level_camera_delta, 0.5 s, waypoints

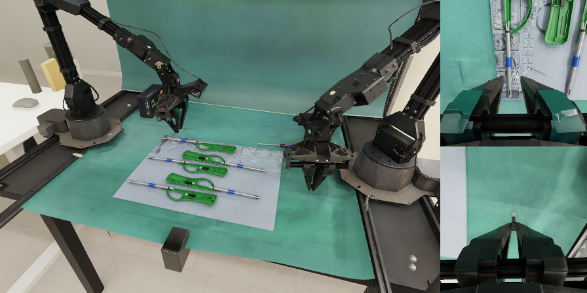R 225 444 478, 0 100 -1, 100 0 -5, 5. L -142 426 737, 13 99 -2, -26 1 -96, 22. Camera 493, -1 57 82, 100 1 0

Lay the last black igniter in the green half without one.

R370473619500424500495 L420400444475515429501
